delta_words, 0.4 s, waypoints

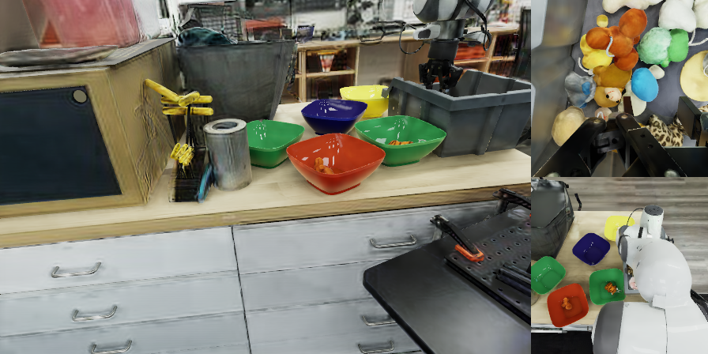R 520 289 983, 2 100 0, 38 0 -92, 47. Camera 402, -3 49 87, 100 7 0

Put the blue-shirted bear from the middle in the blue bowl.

R right 1 down 73 near 10 tipleft 1 close 1
